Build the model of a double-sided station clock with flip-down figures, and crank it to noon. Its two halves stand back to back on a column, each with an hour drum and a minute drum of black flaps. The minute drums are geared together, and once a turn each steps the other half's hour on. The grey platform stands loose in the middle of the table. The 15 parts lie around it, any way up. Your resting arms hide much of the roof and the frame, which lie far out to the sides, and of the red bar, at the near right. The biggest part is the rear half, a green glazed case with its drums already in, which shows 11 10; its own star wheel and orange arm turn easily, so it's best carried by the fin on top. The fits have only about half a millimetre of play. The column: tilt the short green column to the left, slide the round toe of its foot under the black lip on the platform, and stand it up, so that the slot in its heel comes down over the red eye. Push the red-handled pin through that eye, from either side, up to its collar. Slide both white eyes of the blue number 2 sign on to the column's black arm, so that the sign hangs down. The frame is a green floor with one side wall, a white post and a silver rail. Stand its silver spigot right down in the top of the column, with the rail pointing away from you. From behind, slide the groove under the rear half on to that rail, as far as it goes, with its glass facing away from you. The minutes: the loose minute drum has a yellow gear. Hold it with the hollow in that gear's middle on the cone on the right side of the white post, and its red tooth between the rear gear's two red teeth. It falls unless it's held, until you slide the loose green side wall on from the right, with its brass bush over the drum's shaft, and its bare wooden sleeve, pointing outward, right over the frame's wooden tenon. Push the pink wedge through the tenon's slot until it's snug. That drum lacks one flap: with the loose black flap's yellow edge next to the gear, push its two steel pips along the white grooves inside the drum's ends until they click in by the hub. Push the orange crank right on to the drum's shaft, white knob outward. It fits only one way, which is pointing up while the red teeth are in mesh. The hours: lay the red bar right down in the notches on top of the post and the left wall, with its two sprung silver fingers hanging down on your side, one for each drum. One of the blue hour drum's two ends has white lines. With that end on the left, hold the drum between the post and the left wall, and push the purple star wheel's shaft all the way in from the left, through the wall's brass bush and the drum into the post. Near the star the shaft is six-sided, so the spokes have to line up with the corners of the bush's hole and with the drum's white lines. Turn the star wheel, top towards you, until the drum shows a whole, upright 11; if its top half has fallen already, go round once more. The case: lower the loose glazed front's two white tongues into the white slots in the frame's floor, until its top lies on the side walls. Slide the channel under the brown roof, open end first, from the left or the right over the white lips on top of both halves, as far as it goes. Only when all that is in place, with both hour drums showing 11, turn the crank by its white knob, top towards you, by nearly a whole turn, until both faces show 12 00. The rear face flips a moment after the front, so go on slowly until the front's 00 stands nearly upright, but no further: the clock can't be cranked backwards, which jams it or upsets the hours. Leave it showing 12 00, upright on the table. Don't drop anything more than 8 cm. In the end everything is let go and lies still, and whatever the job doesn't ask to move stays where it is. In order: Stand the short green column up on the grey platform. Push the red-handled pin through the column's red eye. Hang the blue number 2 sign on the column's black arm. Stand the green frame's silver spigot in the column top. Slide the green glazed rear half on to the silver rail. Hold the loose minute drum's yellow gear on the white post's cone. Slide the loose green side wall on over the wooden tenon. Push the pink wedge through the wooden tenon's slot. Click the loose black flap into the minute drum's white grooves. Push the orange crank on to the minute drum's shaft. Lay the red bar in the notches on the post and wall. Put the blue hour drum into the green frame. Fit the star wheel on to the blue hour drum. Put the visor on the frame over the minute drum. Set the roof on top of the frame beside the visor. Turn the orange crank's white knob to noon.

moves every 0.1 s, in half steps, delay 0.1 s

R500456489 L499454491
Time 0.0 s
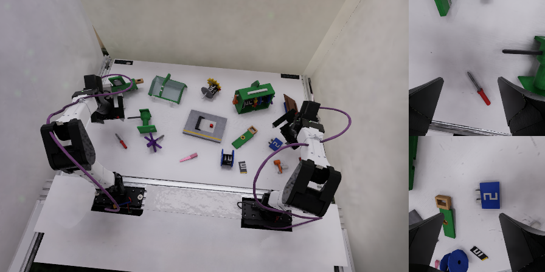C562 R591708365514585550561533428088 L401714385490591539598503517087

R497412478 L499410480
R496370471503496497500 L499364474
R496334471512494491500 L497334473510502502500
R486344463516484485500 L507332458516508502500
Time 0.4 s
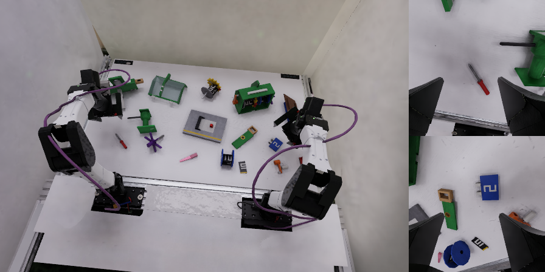C562 R591698363513586549561532427088 L401703383490592539598503517087

R476370453514474479500 L517346440518514502500
R470406453513466475500 L530376434523520502500
R471424462514464473500 L537392439527524501500
R476442479515468476500 L535422455525524501500
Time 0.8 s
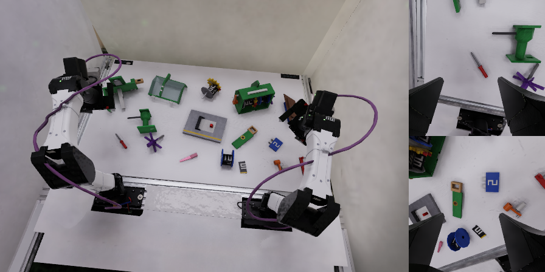C562 R589680357516581557569532435088 L403681377491586550599503513087

R476438485518466473500 L541428464531528503500
R476432485522462470500 L546430466535532502500
R472424484526458465500 L552424461541534504500
R471418481530456464500 L555414460545536504500
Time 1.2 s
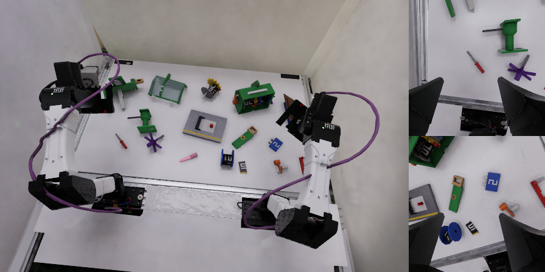C562 R585674354516575564581527448088 L408670370496578563600504502087

R469418480530456464500 L555412465549536505500
R468420482530456464500 L554416468547536504500
R467420484528456463500 L555418471547538504500
R467418484529456461500 L554412475549536505500
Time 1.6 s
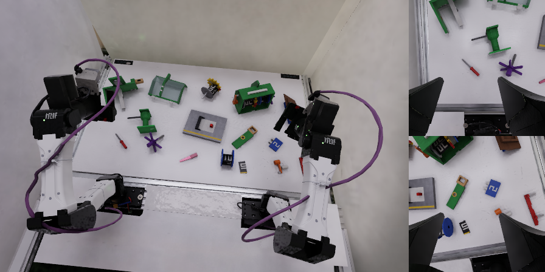C562 R581665349513565575593519468088 L416658362506563578599507487087

R467412484531456462500 L556408475551538506500
R467410484533456461500 L558406476554536504500
R468412482532458465500 L540426489541526504500
R469420485529460468500 L523446502531516503500
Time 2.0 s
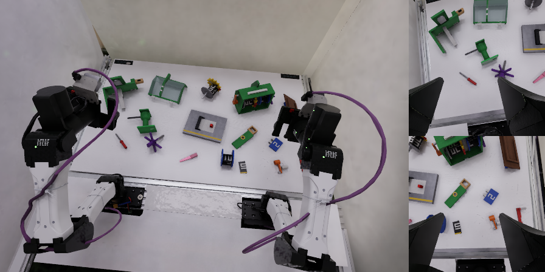C562 R576657346507555584599507487088 L424647355519545587595513473087

R474428489525466471500 L507470515516508502500
R479442494521474478500 L505476517512506502500
R481450495518476481500 L503478516512504502500
R482452496516480485500 L503478516512504502500
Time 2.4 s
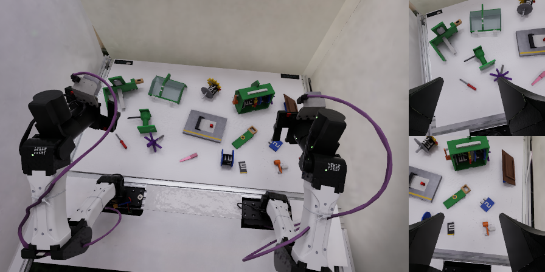C562 R573651344501547589600496501088 L426644354522540589594515470087

R483448494518480485500 L502480513511502500500
R484446492520482486500 L500486511506502500500
R484448492520482486500 L500492506
R484448492518482485500
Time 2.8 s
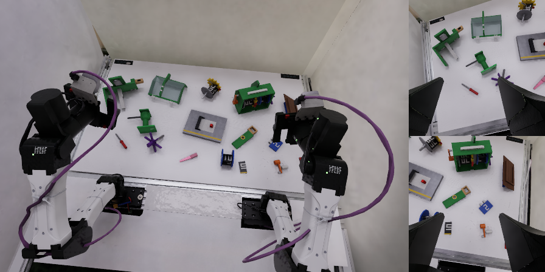C562 R572648343497544590599492507088 L426642356523536590594516469087

R485450495517484487500
R487454495517486489500 L501498496
R488462498513490492500 L499498496
R490464498513490494500 L499498496
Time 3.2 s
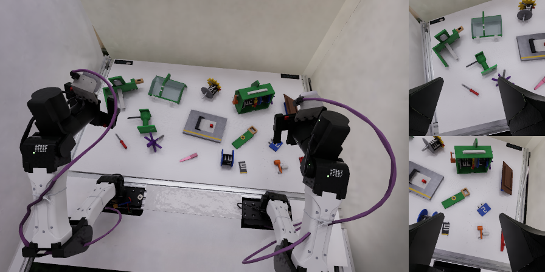C562 R571646342495542591599488511088 L426642357523536590594516469087

R492466499513492494500 L499498496
R494466500513494494500 L499498496
R494470500512494496500 L499498496
R497476501510498497500 L499498496
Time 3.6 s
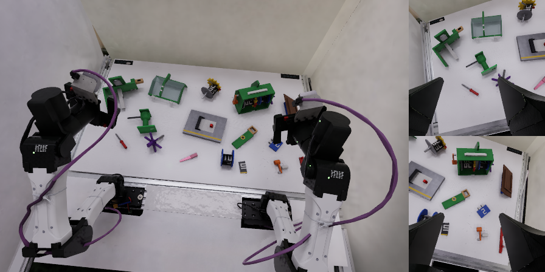C562 R570644342493540591598486513088 L426642357523536590594516469087

R497484503507498498500 L499498496
R501490504
R501494504
R501496504
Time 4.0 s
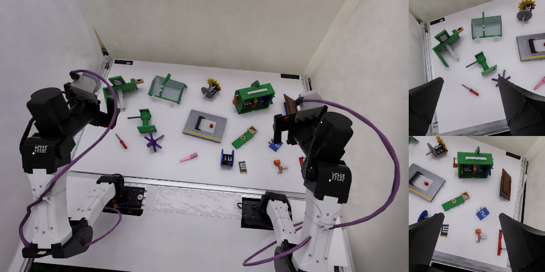C562 R570643341492538592598484514088 L426642356524536590594517469087

R501498503
hold
hold
hold
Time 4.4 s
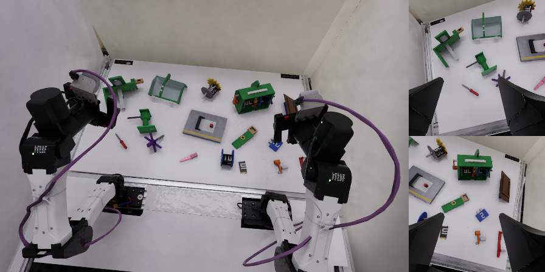C562 R570642342492536593598484514088 L426641356524536590594517469087

hold
R502504501
hold
hold
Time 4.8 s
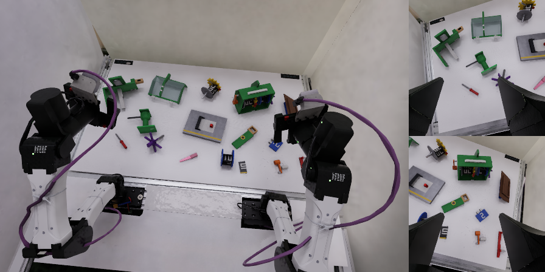C562 R570642342492536593598484514088 L426642356523536590594516469087

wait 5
L504524518489494500479
L506550536477488500479
L504558542473486499485
L499576555462480499500
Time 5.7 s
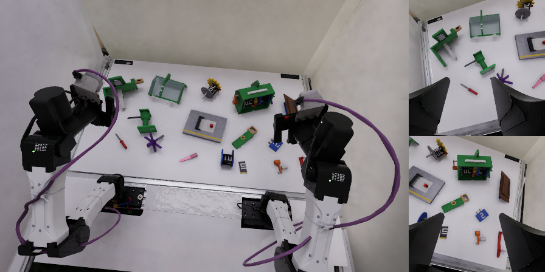C562 R570642342492536593598484514088 L428644358525539589593515467067

L492584557460474500500
L496576545464478500500
L501580545462478499500
L500580542462476499500
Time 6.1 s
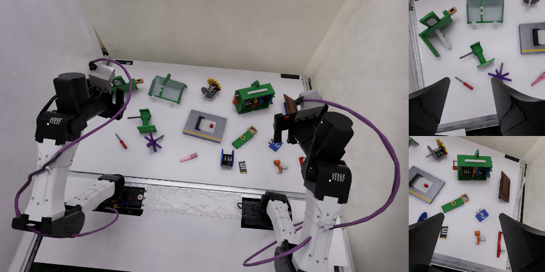C562 R570642342492536593598484514088 L429654366519556581595510471066

L500568536468478499500
L501572539466478500500
L502570541466476500500
L502560535470480500500
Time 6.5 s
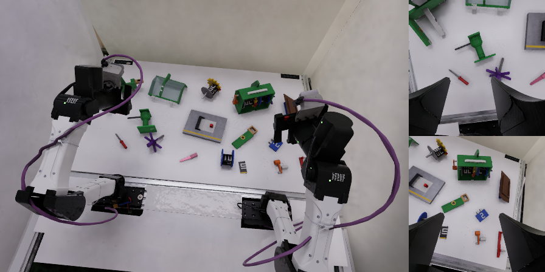C562 R570642342492536593598484514088 L430665373513570571597505478066

L504564537468478501500
L504566537466478500500
L502554535471480502500
L504564537467480503500
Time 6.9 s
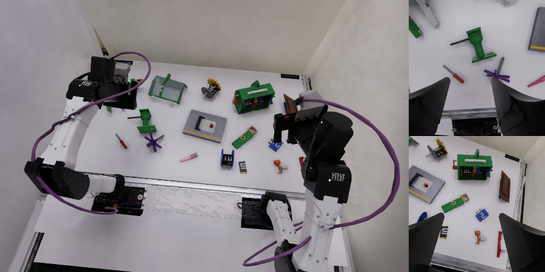C562 R570642342492536593598484514088 L431675380508580559599501485066

L503570533463480504500
L504556531469482504500
L504566531464480504500
L501570528461478503500
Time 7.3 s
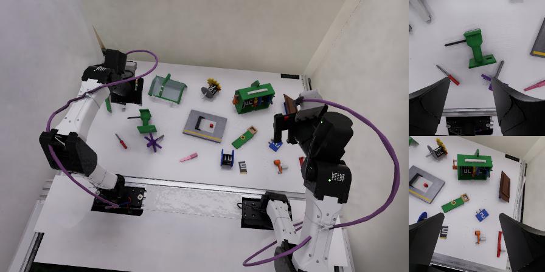C562 R570642342492536593598484514088 L432684387505589545600499492066

L499558525467480503500
L499568525463480504500
L496564516463480504500
L498558518464480504500
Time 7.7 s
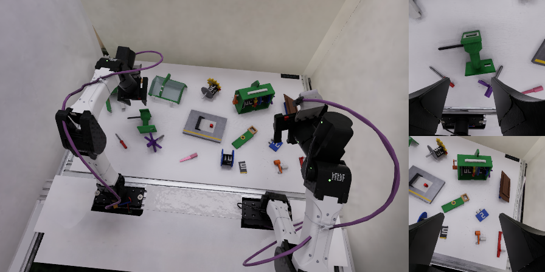C562 R570642342492536593598484514088 L434693394502595531600498499066

L497544503471484504500
L496538494473486505500
L496530492475488504500
L497528497478488503500
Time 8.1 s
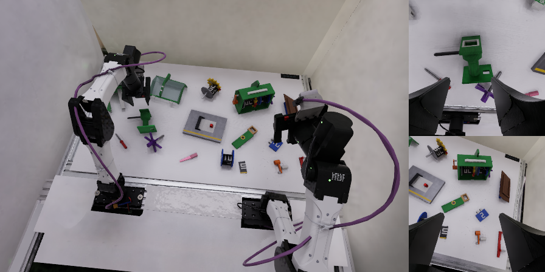C562 R570642342492536593598484514088 L434700399500598521600499505066

L496534494477488505500
L494532487477490505500
L496526488478492503500
L496522488480492503500
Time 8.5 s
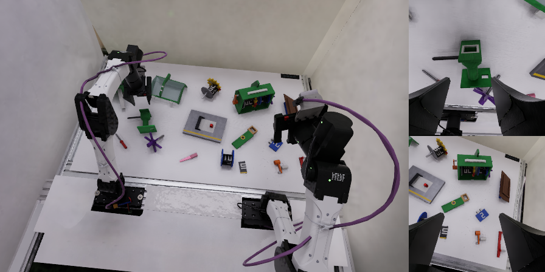C562 R570642342492536593598484514088 L434703402499599515600499508066

L498522489480492503500
L497524486480492503500
L498520482482492502500
L497514478484494503500
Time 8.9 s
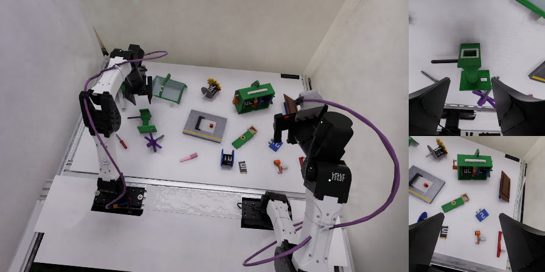C562 R570642342492536593598484514088 L434706404499599511600500510066

L495508477486494503500
L495506479489496502500
L497508480489496502500
L495512479489496502500
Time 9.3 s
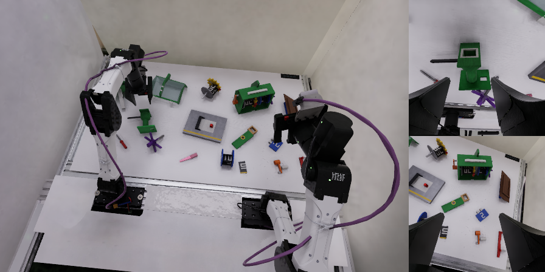C562 R570642342492536593598484514088 L434706403499600510599500511066

L496512482490496503500
L497510486492498504500
L498510489493498502500
L497508490
